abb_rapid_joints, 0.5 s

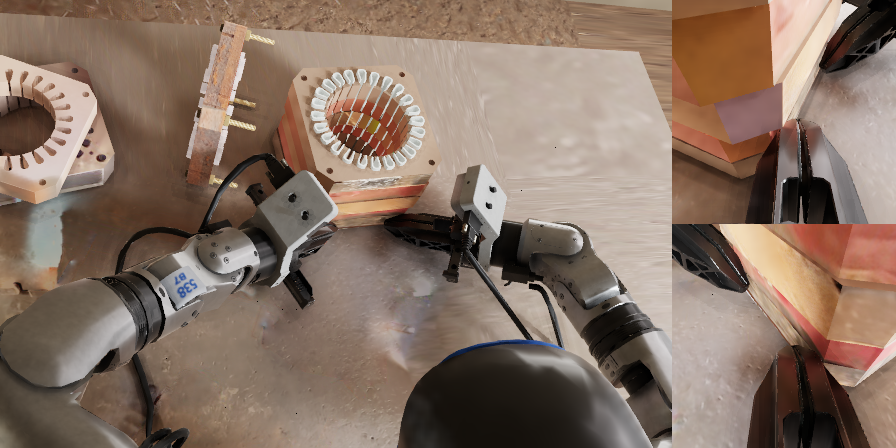R joints -50 -55 42 24 54 2 50, 353 -106 16, 38 84 -39, 90 -43 -3, 0. L joints -87 53 -98 3 -84 -5 -4, 346 -30 21, 42 -82 -39, -88 -47 2, 0. Camera 2 199 706, 44 -30 -85, -13 -96 26
T_ROB_R: MoveAbsJ [-50.0,-54.9,41.9,23.7,54.0,1.9,50.4], vmax, fine, tool0;
T_ROB_R: g_MoveTo 0.0;
T_ROB_L: MoveAbsJ [-87.1,52.8,-98.4,3.1,-84.4,-5.4,-4.4], vmax, fine, tool0;
T_ROB_L: g_MoveTo 0.0;

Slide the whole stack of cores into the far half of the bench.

T_ROB_R: MoveAbsJ [-54.8,-54.2,42.8,31.0,52.6,-1.7,63.9], vmax, fine, tool0;
T_ROB_L: MoveAbsJ [-89.9,57.3,-98.0,-4.1,-84.8,-3.7,-2.0], vmax, fine, tool0;
